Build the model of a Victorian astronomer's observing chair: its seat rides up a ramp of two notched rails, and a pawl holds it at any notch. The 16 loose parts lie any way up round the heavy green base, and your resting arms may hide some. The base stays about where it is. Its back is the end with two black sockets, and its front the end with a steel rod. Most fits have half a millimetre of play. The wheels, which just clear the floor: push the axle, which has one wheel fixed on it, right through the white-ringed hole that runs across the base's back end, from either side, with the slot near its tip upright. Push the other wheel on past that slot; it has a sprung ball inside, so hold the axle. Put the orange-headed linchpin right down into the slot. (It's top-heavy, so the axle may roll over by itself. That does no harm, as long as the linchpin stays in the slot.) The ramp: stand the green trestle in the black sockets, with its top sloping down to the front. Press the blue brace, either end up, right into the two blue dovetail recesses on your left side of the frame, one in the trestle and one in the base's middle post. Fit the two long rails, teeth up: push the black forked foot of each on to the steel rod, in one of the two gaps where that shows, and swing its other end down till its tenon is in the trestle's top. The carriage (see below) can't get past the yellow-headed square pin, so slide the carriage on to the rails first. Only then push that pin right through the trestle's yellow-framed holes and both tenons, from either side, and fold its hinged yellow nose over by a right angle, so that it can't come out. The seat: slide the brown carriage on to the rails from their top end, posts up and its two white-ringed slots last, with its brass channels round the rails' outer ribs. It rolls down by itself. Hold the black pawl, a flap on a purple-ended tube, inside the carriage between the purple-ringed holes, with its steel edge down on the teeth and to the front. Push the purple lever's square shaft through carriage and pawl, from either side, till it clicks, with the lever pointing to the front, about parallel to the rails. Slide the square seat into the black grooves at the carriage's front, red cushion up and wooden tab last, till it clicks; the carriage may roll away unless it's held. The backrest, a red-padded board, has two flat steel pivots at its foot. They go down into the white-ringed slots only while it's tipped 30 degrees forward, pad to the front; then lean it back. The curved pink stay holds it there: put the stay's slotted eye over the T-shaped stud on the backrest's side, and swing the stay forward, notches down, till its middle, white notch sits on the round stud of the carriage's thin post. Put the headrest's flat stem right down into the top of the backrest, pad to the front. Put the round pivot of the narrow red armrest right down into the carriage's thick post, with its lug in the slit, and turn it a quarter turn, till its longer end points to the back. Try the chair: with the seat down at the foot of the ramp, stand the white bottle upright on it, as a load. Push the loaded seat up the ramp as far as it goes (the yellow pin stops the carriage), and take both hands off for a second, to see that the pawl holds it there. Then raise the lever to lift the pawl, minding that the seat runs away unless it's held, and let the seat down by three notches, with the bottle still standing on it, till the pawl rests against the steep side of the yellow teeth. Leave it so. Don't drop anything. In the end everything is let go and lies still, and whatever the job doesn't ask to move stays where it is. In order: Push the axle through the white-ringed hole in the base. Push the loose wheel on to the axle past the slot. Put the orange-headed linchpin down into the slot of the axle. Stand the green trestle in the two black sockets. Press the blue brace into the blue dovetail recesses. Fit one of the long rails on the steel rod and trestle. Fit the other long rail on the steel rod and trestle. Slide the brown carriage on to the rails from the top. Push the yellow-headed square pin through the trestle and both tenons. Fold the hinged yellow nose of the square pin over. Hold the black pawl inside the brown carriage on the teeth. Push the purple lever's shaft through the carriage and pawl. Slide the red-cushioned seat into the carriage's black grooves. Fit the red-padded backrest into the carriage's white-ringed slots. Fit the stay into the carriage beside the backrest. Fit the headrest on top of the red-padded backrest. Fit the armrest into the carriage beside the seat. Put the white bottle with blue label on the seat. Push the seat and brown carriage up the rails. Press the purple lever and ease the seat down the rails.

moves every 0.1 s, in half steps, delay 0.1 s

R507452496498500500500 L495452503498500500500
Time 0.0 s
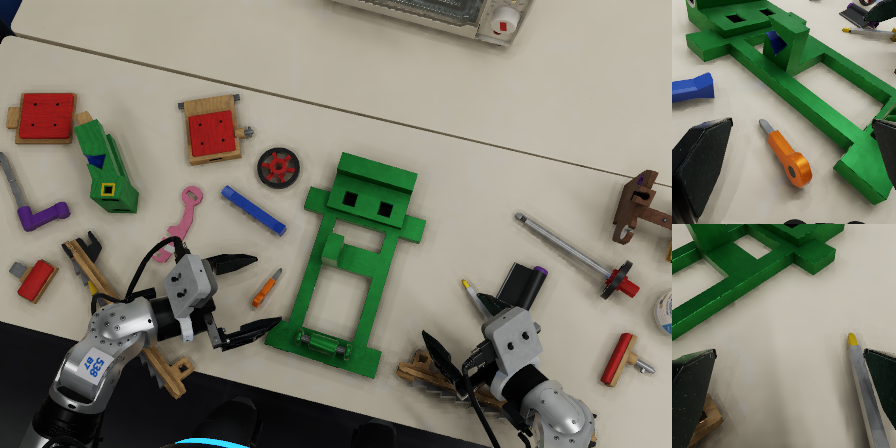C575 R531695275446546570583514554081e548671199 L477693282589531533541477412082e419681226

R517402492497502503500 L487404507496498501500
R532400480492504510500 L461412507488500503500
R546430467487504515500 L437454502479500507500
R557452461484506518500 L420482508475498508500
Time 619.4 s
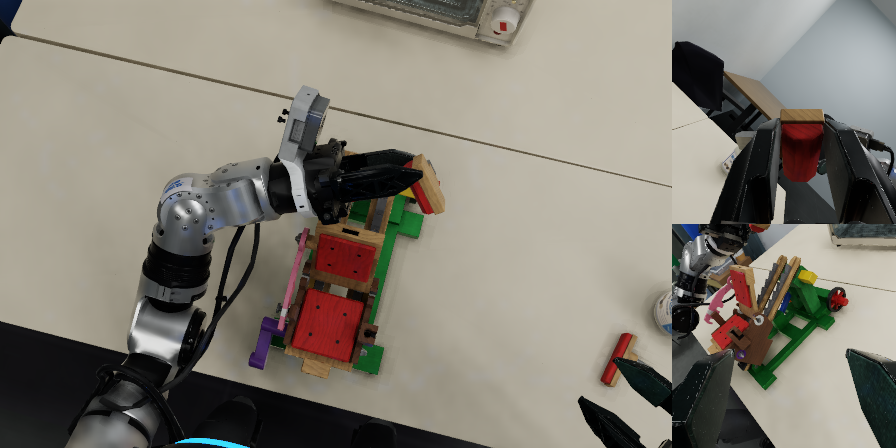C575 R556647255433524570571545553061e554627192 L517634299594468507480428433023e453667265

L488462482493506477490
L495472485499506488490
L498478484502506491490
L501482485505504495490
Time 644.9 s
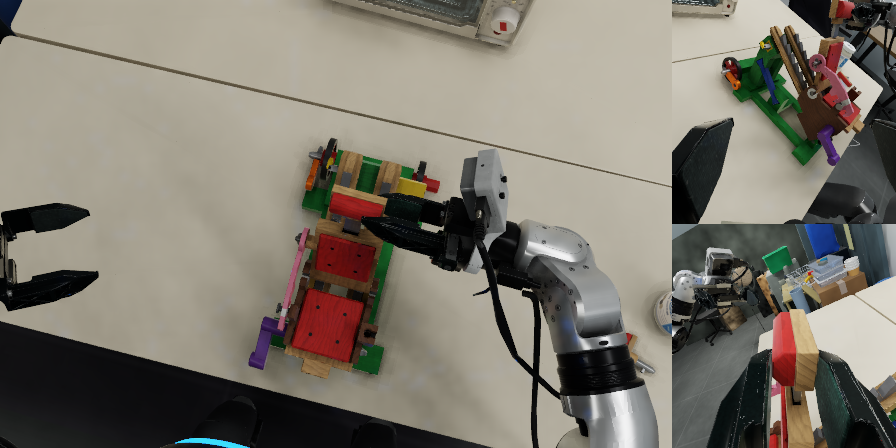C575 R503644292404499526523545586020e554642235 L440648285593525527536454419081e402650233

R499508496
R499508496
R501508496e501518496
R501510496e501520496
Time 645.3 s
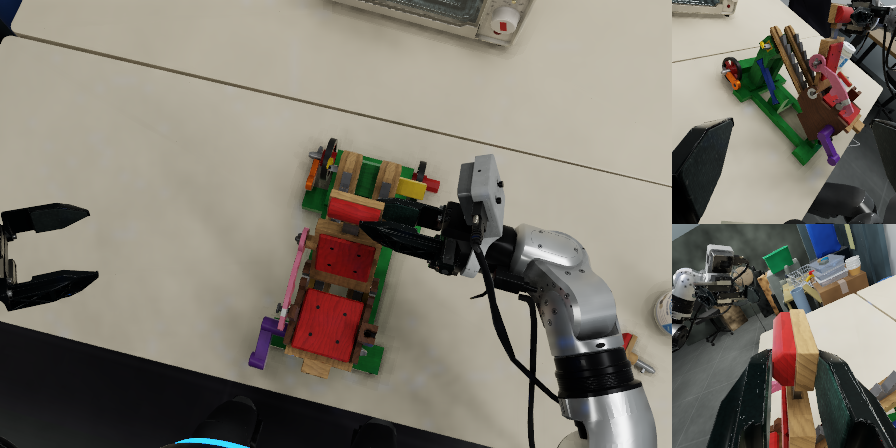C575 R503645291404498526523545586020e554644235 L440648285593525527536454419081e402650233

R499512496
R499510494
R499514494
R499514494
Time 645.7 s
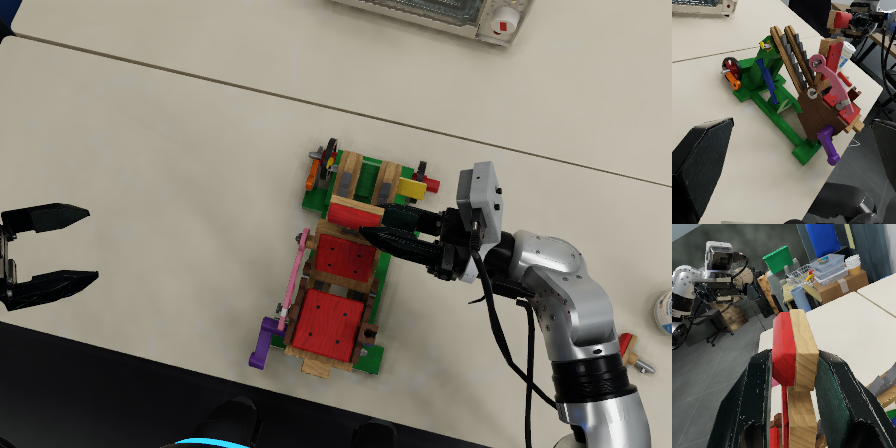C575 R502647290404498526523545586020e554646234 L440648285593525527536454419081e402650233

R499514496
R499514496500500498490
R499514496497500497490
R499518496495498495490
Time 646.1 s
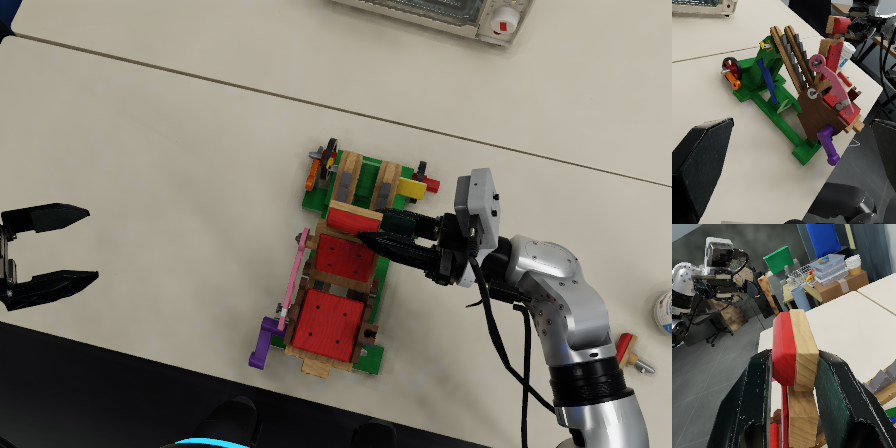C575 R502648289404498527523545587020e555647233 L440648285593525527536454419081e402650233

R499518496495498495490
R499516496495498495490
R499516496495498497490
R499516496493498497490
R499514496495498497490
R500516498493500495490
R500516498495500495490
R500516498495498495490
R499516496495498495490
R499516496493498497490
R499514496495498497490
R499514496495498497490
R499516496495498495490
R499516496495500497490
R499514496495500497490
R499514496495498497490
R499516496493498495490
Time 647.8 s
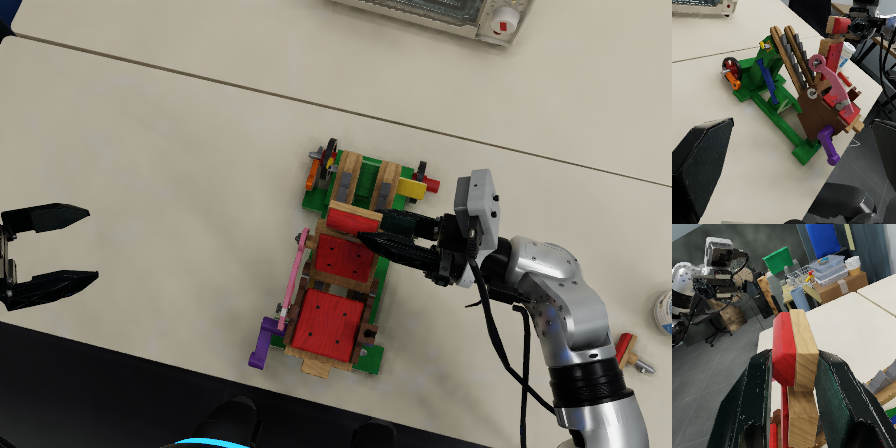C575 R502648289404498527523544587020e555647233 L440648285593525527536454419081e402650233

R499516496493498495490
R499516496493498495490
R502506500498500498490
R502496502502502502490
R502498500500500500514
R500500500500500500512
R500500500500500500509
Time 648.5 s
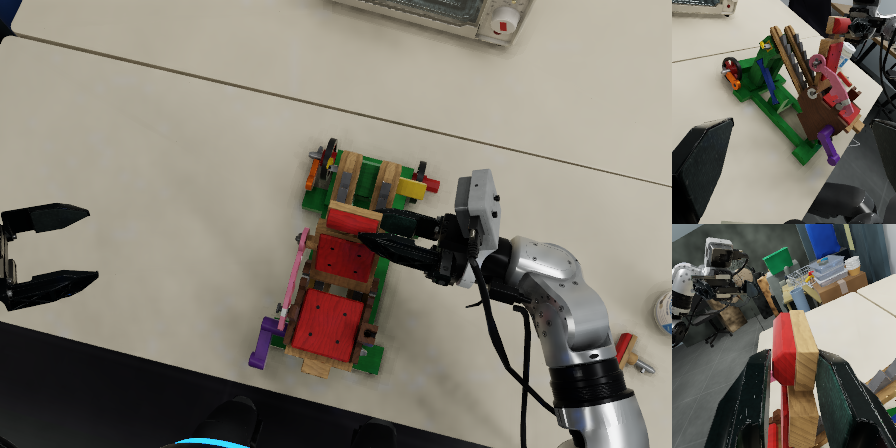C575 R502648289404498527523544587030e555647233 L440648285593525527536454419081e402650233

hold
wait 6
R525516492494502499500
R550530487489506498500
R556532485489506498500
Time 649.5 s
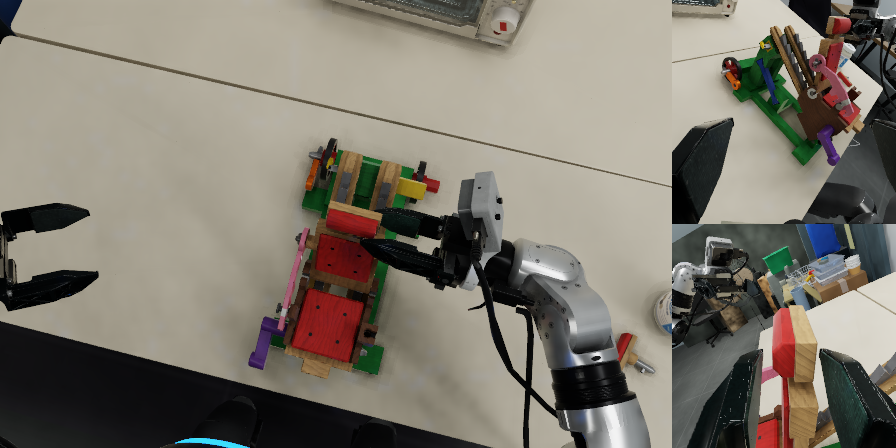C575 R506650288404498528524547585031e555647231 L440648285593525527536454419081e402650233

R537548492483512498500
R521568495477516497500
R511564495477516497500
R511562493478518495527
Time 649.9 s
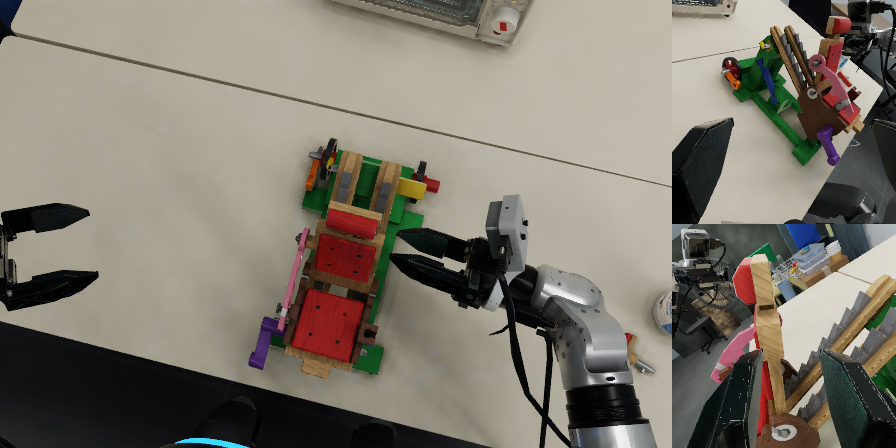C575 R512660287407503536531557576031e557649226 L440648285593525527536454419081e402650233

R515570493477524491527
R513558493482520492514e502520473
R515554495488524490500e503520469
R522558497490530484500
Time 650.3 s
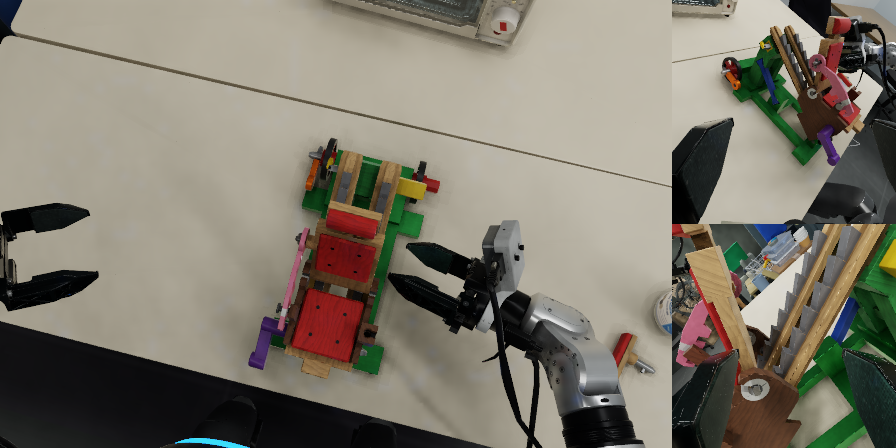C575 R514672286413512548544564563057e558651220 L440648285593525527536454419081e402650233

R531554499495536479500
R535540502501536477500
R544530502505538476500
R549526501505538476500
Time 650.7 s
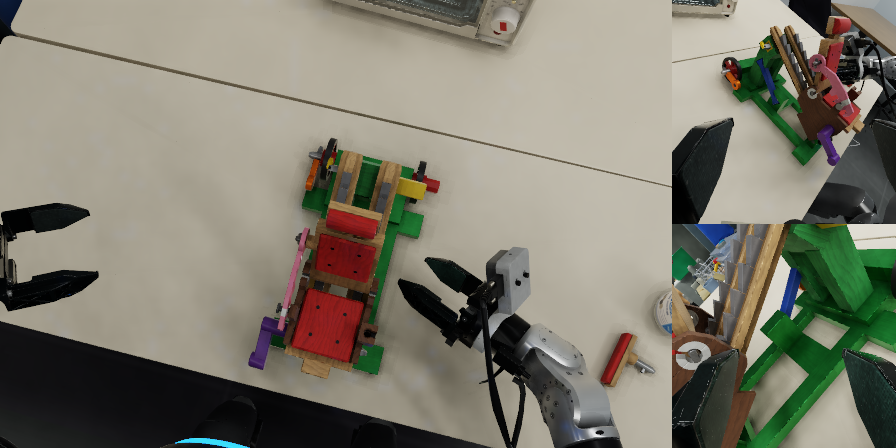C575 R521681285429524566565558549057e559652213 L440648285593525527536454419081e402650233

R557524497503538477500
R560522495501538477500e501496459
R565520487499538478500e499494457
R566516485501538477500
